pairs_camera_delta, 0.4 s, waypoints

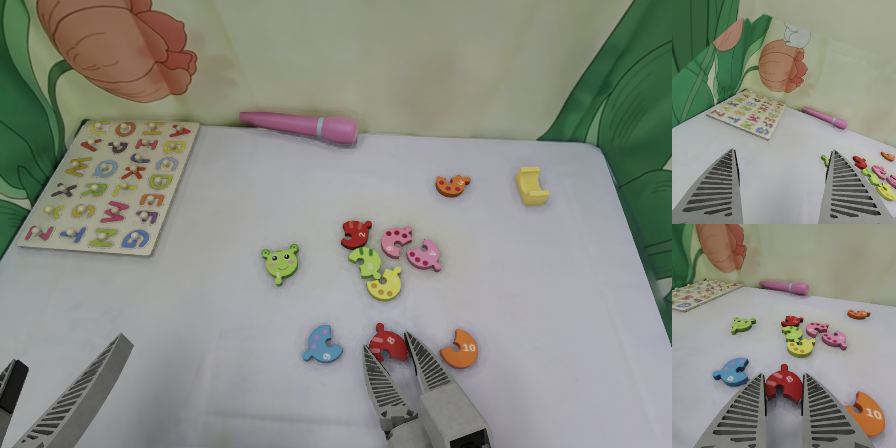R 70 164 521, -24 -40 88, 95 -27 14, 49. L -269 136 402, 2 -57 82, 94 -26 -21, 119. Camera 562, -3 -53 -85

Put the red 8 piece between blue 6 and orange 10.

R: position x=+3 y=+5 z=+7 rotation rx=-0.2 ry=+0.7 rz=-0.1 grip=+11
